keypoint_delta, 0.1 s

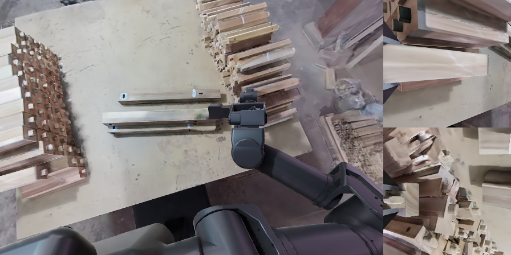R 231 583 284, 34 65 68, -19 -66 73, 22. L -695 587 -63, 65 72 23, 28 4 -96, 45. Camera 725, 1 97 25, 100 -1 0

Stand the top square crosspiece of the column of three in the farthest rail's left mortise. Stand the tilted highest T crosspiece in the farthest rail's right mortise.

R500500500496486516504514484 L500495502488498543514501458
